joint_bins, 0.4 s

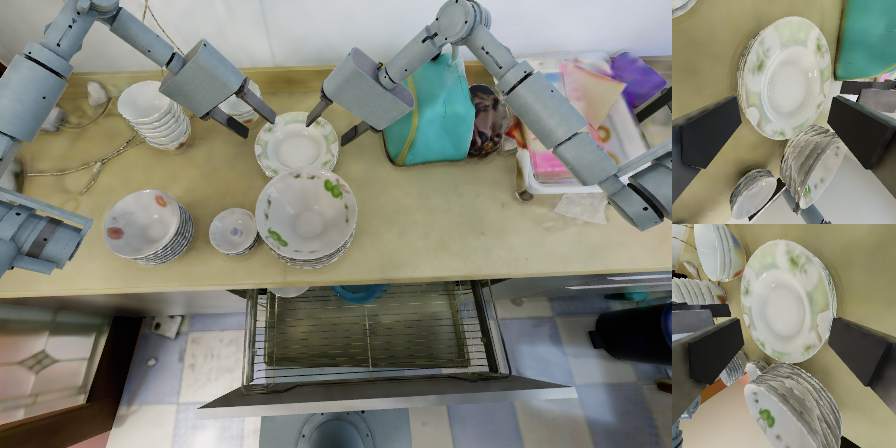R joints 4 83 40 -57 74 75 39, 737 13 126, 5 60 -80, -7 -80 -60, 88. L joints -10 80 -46 -53 -78 89 -26, 753 176 126, -6 -60 -80, -7 -80 60, 88. Base. Head 0 68. Camera 304 0 643, 37 0 -93, 0 -100 0

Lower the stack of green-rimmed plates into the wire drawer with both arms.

127 128 128 128 128 127 127 251 129 128 128 129 128 127 129 252 128 128 128 128 128
